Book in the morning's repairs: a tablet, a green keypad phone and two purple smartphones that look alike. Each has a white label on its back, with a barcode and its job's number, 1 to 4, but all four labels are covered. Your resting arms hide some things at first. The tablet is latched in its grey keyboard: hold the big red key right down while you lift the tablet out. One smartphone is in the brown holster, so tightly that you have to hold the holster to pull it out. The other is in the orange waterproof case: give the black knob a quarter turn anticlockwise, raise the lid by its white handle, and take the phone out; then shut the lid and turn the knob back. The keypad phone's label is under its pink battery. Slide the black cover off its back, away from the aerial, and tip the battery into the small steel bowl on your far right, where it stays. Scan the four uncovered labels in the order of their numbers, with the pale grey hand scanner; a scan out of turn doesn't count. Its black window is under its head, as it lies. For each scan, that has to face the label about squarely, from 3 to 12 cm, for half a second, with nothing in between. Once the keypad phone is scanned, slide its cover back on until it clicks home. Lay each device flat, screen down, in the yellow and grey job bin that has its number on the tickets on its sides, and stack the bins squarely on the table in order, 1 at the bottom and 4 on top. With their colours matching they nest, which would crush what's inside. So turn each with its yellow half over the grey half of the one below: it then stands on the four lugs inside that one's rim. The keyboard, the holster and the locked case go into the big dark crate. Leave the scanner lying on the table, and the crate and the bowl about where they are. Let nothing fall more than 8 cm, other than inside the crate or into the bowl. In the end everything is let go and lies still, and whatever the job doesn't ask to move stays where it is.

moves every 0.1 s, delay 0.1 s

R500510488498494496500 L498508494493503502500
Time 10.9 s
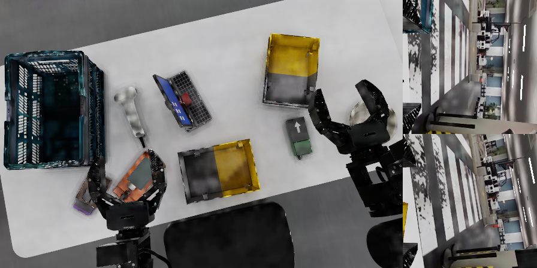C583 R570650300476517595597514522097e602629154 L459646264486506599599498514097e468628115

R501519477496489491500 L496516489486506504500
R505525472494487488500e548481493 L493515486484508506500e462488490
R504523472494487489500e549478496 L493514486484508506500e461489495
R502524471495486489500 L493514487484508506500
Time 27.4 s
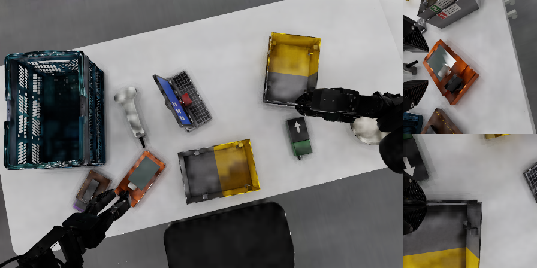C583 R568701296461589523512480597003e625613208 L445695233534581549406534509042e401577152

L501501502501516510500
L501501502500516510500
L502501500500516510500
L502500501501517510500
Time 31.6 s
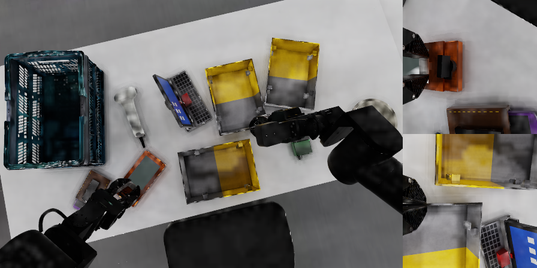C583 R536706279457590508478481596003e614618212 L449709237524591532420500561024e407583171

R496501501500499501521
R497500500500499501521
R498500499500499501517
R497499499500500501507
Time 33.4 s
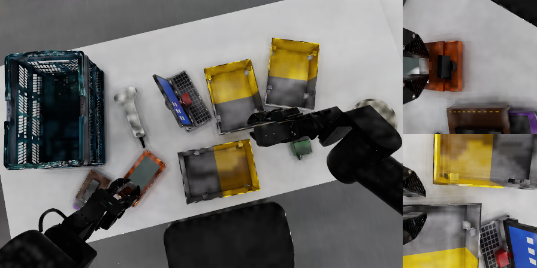C583 R535706279456589508478480596023e614617212 L448709237523592530420500560024e408582172

R517469501 L511464517491501508490
R506490500 L513464523492501508490
R501502497 L515469525491501508490
R502502499 L515472527491501508490
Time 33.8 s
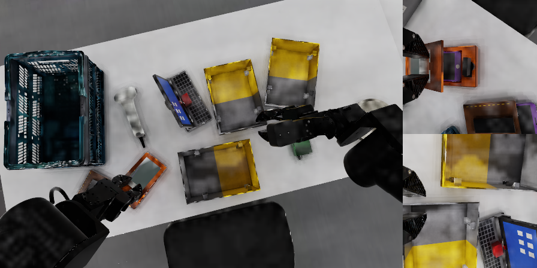C583 R539696279455589509478480595023e620615210 L452697240513598515420501560024e412577183

R502501499 L517476530491501508490
R502501499 L516480531491500509490
R502501499 L517486531492500508490
L516491529493499507490
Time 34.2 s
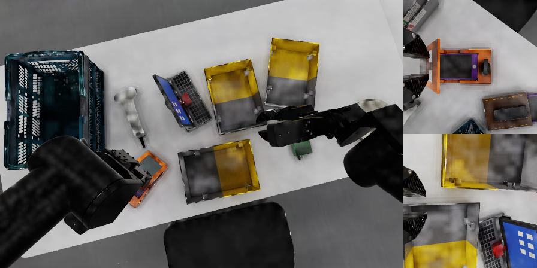C583 R539696279455589509478480595023e620615210 L459689249501600500421501561024e426574202

L510496521495499505490
L507499516497499504490
L504502512497499503490
L505502512498500503490
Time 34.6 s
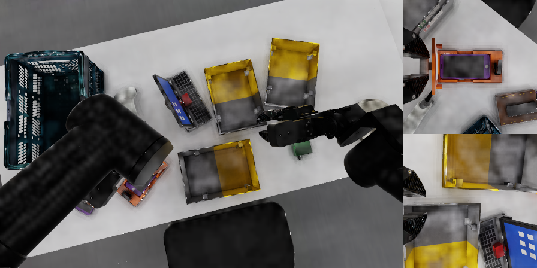C583 R540697279456589509478480596023e620615210 L465687258496600493421501561024e442574212

L503503509498500502490
L501503507
L500503505
L500504504
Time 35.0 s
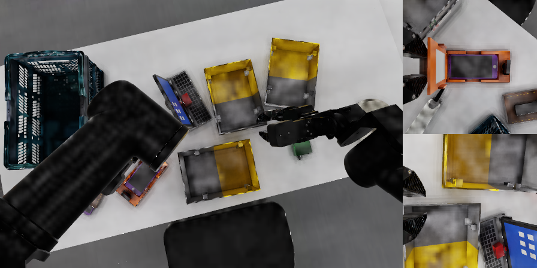C583 R540697279456589509478480596023e620615210 L468687261494599491421501561024e450574216

L501504505
L501504505
L499504502
L497503500500500502520
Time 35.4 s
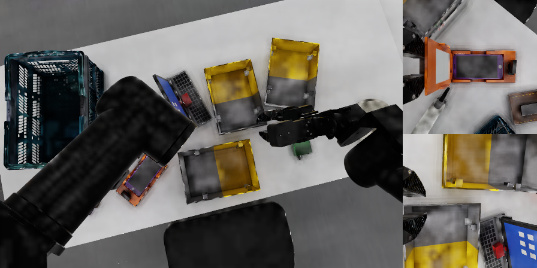C583 R540697279456589509478480596023e620615210 L470688264494599491421501561024e454575217

L496503499499500502520
L497502498499500501517
L499501499500500500507
hold
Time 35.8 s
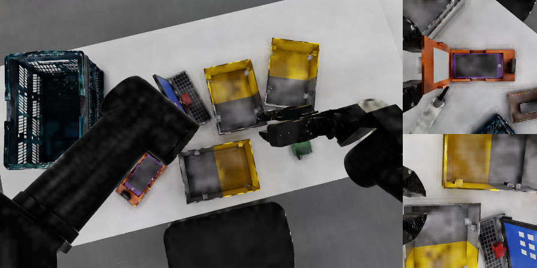C583 R540697279456589509478480596023e620615210 L469688264493599490421500561041e455575217

hold
hold
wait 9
L502479503
L505458506
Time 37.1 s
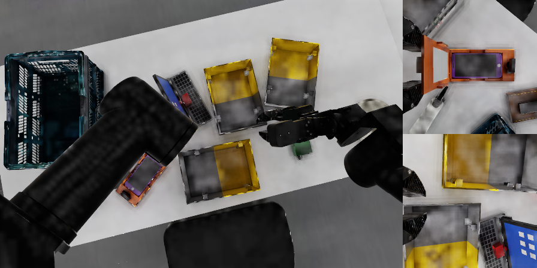C583 R540697279456589509478480596023e620615210 L469688263493599490421500561042e453574217

L494463498502500499500
L483482483503500499500
L475493471502500499500
L489494481
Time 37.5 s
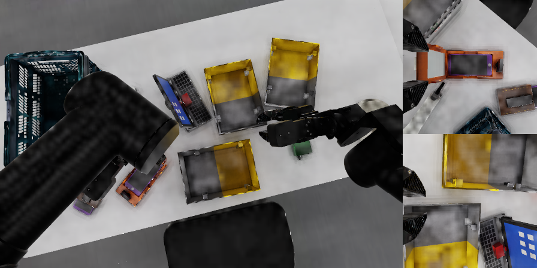C583 R540697279456589509478480596023e620615210 L465677259494599492420500560042e443568214

L490505484502501498529
L487515480502500498529e475499485
L480520474501500499523e474502482
L485525481502501499509
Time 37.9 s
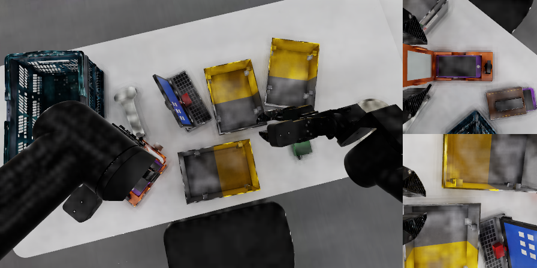C583 R540697279456589509478480596023e620615210 L460680251497600495420500560066e432568207

L491532487
L494534486501500499500
L496519491
L495515493
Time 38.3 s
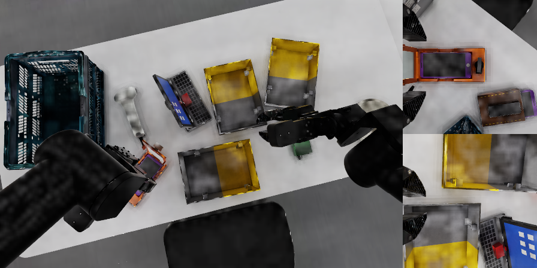C583 R540697279456589509478480596023e620615210 L456691247498600498421500561071e427573203

L496516496501500499500
L496519493
L496515493
L497512496
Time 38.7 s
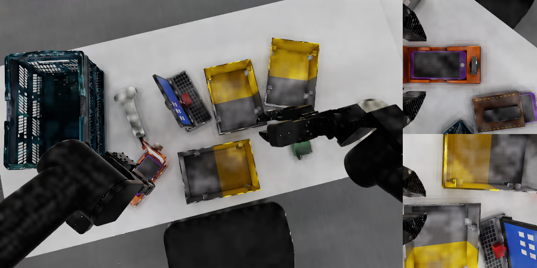C583 R540697279456589509478480596023e620615210 L455697245499600499420500561071e426576201

L498510497501500500500
L498509497
L498508496
L498507497
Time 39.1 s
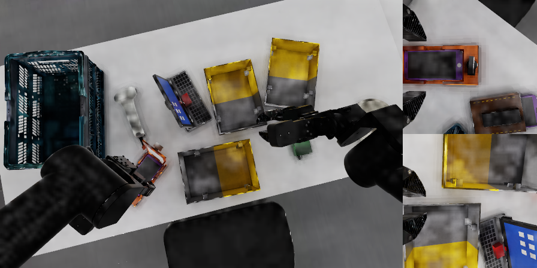C583 R540697279456589509478480596023e620615210 L454701244500600500420500561071e426578200

L497508497500500499500
L498506498
L497503497
hold
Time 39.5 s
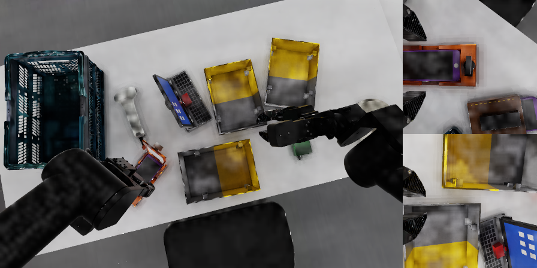C583 R540697279456589509478480596023e620615210 L454703244501600500420501561071e426579200

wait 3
L500503500
L500506500
L501508500
L501508500
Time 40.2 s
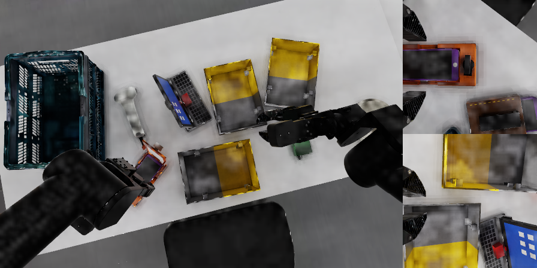C583 R540697279456589509478480596023e620615210 L453705244500600500420500560071e426580200

L502508501
L501508501
L502508500
L501507500
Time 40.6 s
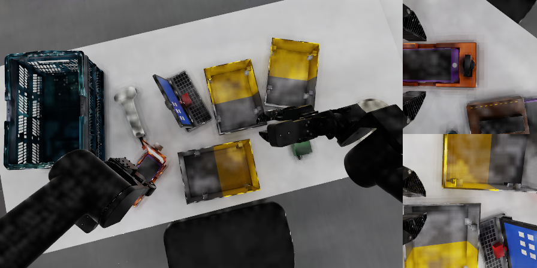C583 R540697279456589509478480596023e620615210 L454708244501600500420500560071e428582201

L502507500
L501508500
L501508500
L501508500
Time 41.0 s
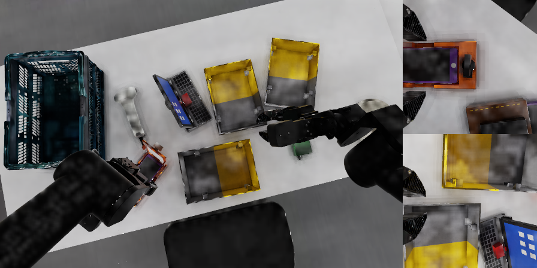C583 R540697279456589509478480596023e620615210 L454711244501600500420500560071e429584201

L502508501
L502508500
L501507500
L501507500
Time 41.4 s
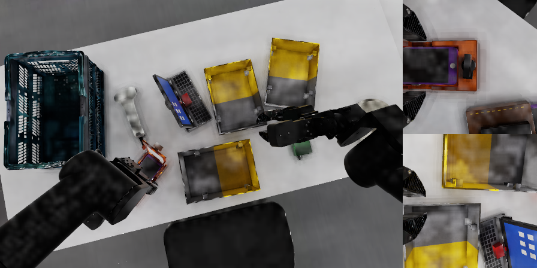C583 R540697279456589509478480596023e620615210 L454714244501600500420500560071e431586201

L501505500
L501505500
L501506501
L502507500
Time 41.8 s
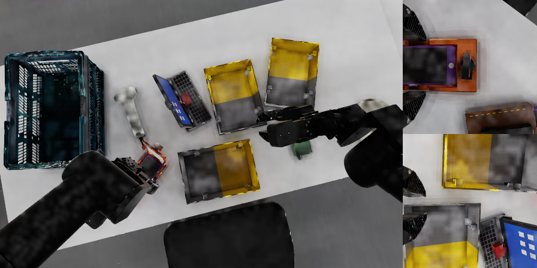C583 R540697279456589509478480596023e620615210 L454716244500600500420500560071e432587202

L501506500
L500505500
L500504500
L501504500
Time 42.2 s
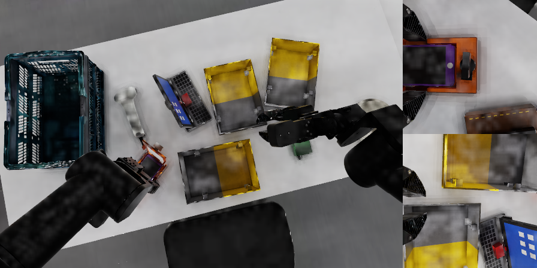C583 R540697279456589509478480596023e620615210 L454718244500600500420500560071e433589202

L501504500
L501504500
L501503500
L500500500
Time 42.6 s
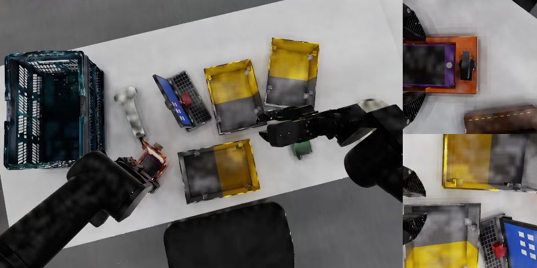C583 R540697279456589509478480596023e620615210 L454719245501600500420500560073e434589202

hold
L500499500
hold
L501497499
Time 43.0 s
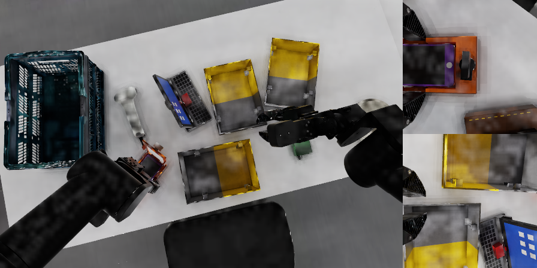C583 R540697279456589509478480596023e620615210 L454719244501600500420501560073e434589202

L501494499
L501495501500500501460
L500497503500500501460
L501498502500500500460
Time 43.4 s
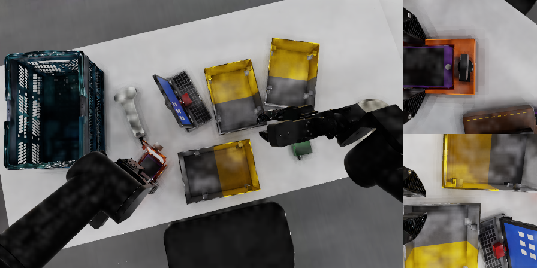C583 R540697279456589509478480596023e620615210 L454718244500600499420500561062e433589202

L501499502500500500460
L501499502500500500460
L501499502500500500460
L501499501
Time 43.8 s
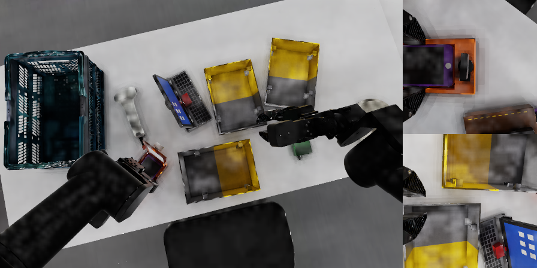C583 R540697279456589509478480596023e621614210 L454718244500600499420500561060e433588202

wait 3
R497486498497498504500 L501495501
R495471495495496508500 L501490501
R496462499495496510500 L499488501
R495455498494495512500 L494480496
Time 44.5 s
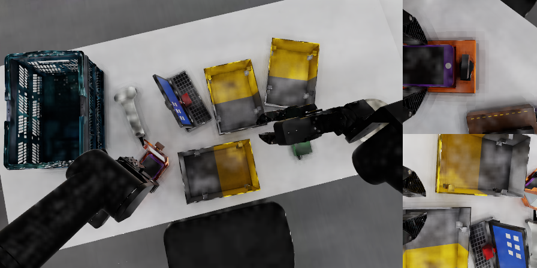C583 R538690276449586501476484596023e623613211 L455715244500600499421500561060e432586202

R494450497492494514500 L491471491
R493444498492493515500 L497461495505502495490
R494442498492494515500 L507455500509504491490
R494443498492494515520 L511452503510504489490
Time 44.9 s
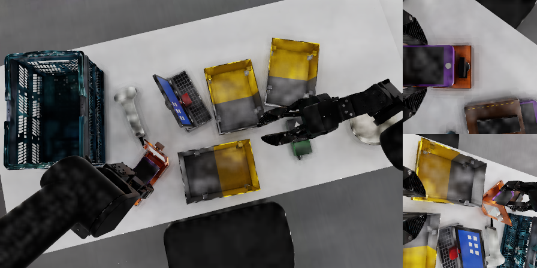C583 R535669272433573484469492595023e626609212 L454703242504600503421501562060e422579196

R494444498492494515520 L516451505511505487490
R493443497492495515540 L519455506511505487490
R491441496492494515540 L523459505511505487490
R492444496492494515531 L531464508512505487490
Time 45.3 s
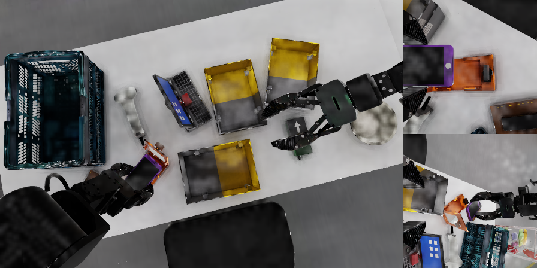C583 R532646269422554468461497592054e625608215 L461684244522596517426505568060e410570184

R492446497492494515516 L535469509511505488490
R493454497493495513505 L536476507509505489490
R494460498494496511500 L532481507508504491490e497507490
R495463497494496510500e497494509 L530485506507503492490
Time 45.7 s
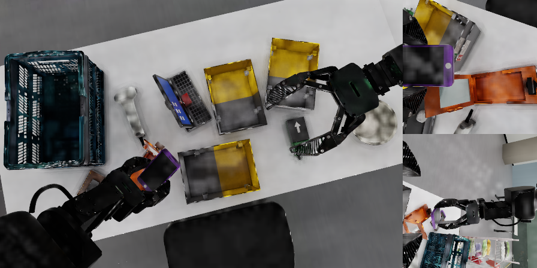C583 R529626266417533456453499588078e622607218 L474672248539587529432506573060e406568177

R496477500497498506500e501492508 L531482505507503490490
R499494502 L529479505508503490490
L523482504507503492490
L522480504507503492490
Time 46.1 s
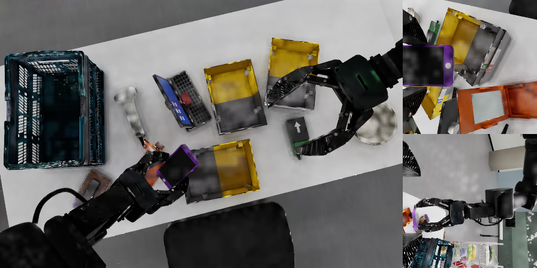C583 R528619265416526452451500587078e622606220 L486664251551578536437506577060e405570174

L523477505507503491490
Re505493503 L520479504506503492490
Re506492504 L520478503507503492490
R501502500 L521475504508503491490
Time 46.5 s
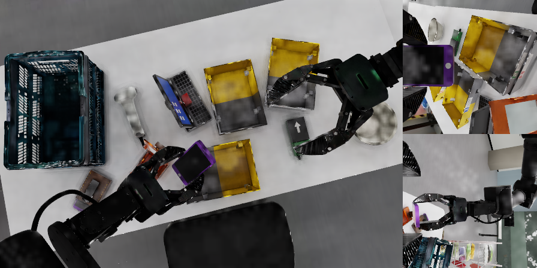C583 R528618266416525453451499587078e623605220 L495655254561567541441505581060e405571172

L519478503506503492490
L518478503507503492490
L520475504508504491490
L517480502506503492490
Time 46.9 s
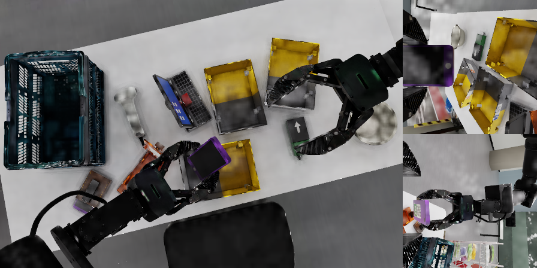C583 R528618266416526453451500587078e623604221 L504644256571554545445502584060e405572171

Re505492503 L514484503505502494490
Re505492503 L513486503503502495490
L512487502503502496490
L509489502503501497490e501507499
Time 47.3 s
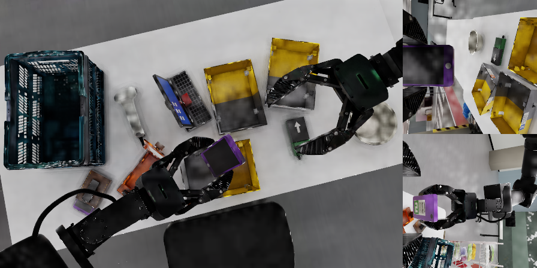C583 R528618266416526453451500587078e625602221 L510637257577545545449501586060e405573172

L507493501502501497490e501507499
L506494501501501497490
L505495501
L505495501501500499490
